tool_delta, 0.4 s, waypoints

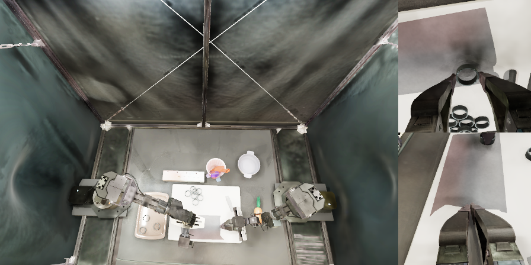R 119 1217 88, -87 48 -12, -13 0 99, 0. L -44 1204 112, 0 100 0, -99 0 12, 31. Camera 1234, 0 89 45, 100 0 0

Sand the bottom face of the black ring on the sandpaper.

R493497501501497498500 L503500509498499503484
